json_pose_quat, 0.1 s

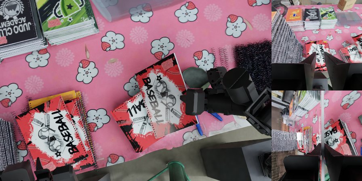R 240 -76 185, 37 69 -62, 0 -67 -74, 3. L 165 305 315, 70 -1 -72, -2 -100 0, 18. Camera 134 84 1066, 18 -4 -98, -24 -97 0
{"right": {"position": [0.240, -0.076, 0.185], "rotation": [0.400, -0.897, 0.076, -0.172], "gripper": 0.003}, "left": {"position": [0.165, 0.305, 0.315], "rotation": [0.001, 0.927, -0.008, 0.376], "gripper": 0.018}}

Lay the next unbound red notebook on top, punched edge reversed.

{"right": {"position": [0.241, -0.077, 0.185], "rotation": [0.402, -0.896, 0.076, -0.173], "gripper": 0.000}, "left": {"position": [0.169, 0.305, 0.312], "rotation": [-0.003, 0.929, -0.011, 0.369]}}
